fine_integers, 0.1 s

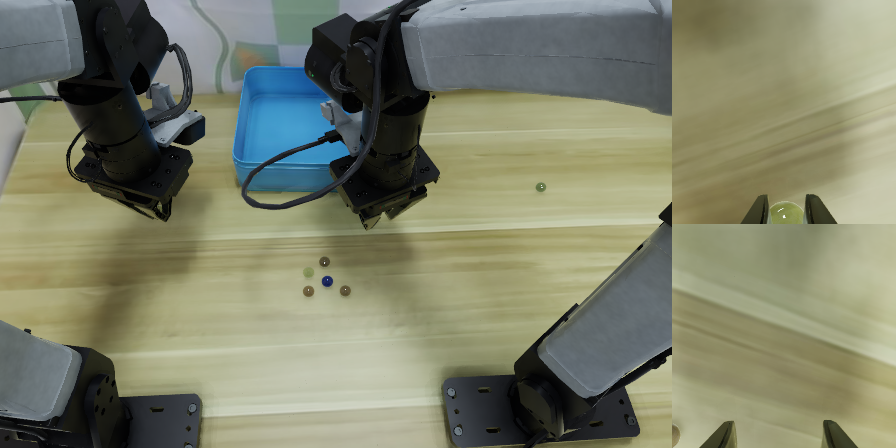R 220 -74 71, -1 -1 -100, 37 -93 0, 30. L 237 188 75, -1 1 -100, -36 -93 0, 13. Camera -87 6 548, 53 -5 -85, -6 -100 2
22032,-7375,7067,30799,5980,-141,2976,23692,18782,7489,-30842,5788,218,1288

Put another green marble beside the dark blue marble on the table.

22950,-10722,8008,30861,6043,169,2982,22236,15634,8662,-30890,5701,-176,928
